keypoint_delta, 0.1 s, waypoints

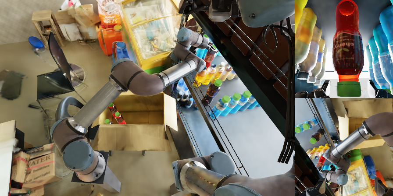R 175 278 497, 6 86 50, -100 2 8, 87. L 474 706 911, 83 49 26, -27 -4 96, 70. Camera 932, 2 82 57, 100 -3 0

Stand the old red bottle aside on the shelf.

R500500500 L502500501515502448486498549
